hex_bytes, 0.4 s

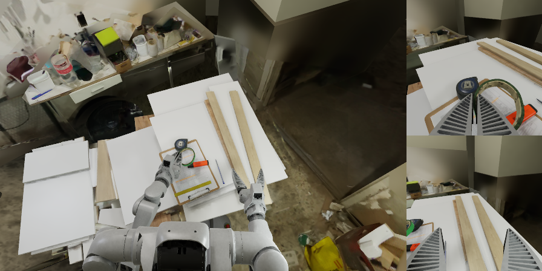R 212 1058 440, -1 34 94, 100 2 1, 119. L -113 1167 577, 24 50 83, 96 0 -28, 6. Camera 1257, 1 86 51, 100 -1 0

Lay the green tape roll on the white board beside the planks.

80080080080080080002FA7983BBF2800800800FFF
